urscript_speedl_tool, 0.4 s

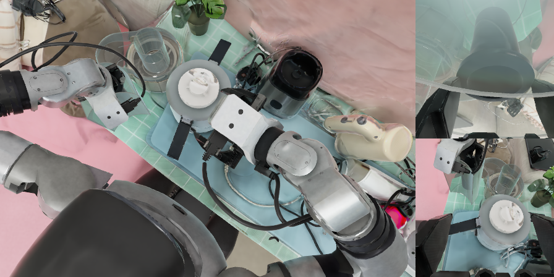R 8 447 123, -63 57 52, 54 -15 83, 74. L -222 614 234, -14 95 27, -89 0 -45, 62. Camera 765, 0 98 19, 100 0 0

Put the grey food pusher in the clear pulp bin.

speedl(in_tool([0.000, 0.000, 0.000, 0.00, 0.00, 0.00]), a=5) # right
rq_move(18) # right
speedl(in_tool([0.006, 0.000, 0.017, 0.00, 0.00, 0.00]), a=5) # left
rq_move(113) # left
